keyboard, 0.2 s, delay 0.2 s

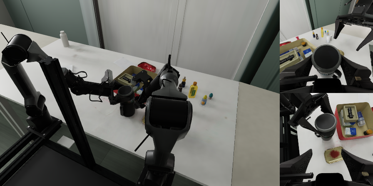R 16 547 564, -39 87 31, 63 0 78, 92. L -70 564 626, 92 36 19, 20 1 -98, 77. Camera 703, 0 67 74, 100 0 0

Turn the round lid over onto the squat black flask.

R> x1 L> j1 x41
